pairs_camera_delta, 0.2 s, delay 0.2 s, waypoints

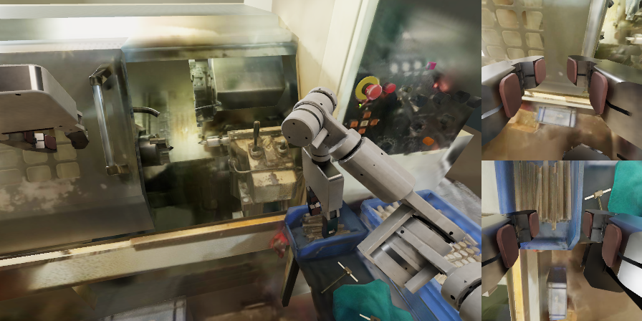R 269 207 769, 22 75 63, 18 60 -78, 78. L -407 -40 533, -30 19 93, 93 -14 33, 44. Base. Camera 797, 0 -80 -60

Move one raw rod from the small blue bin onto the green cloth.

R: position x=-4 y=-1 z=+12 rotation rx=+0.8 ry=-0.2 rz=+0.3 grip=+1 | L: position x=+0 y=+0 z=+0 rotation rx=+0.0 ry=+0.1 rz=-0.6 grip=+1 | base forward=+0 left=+0 turn_left=+0.0
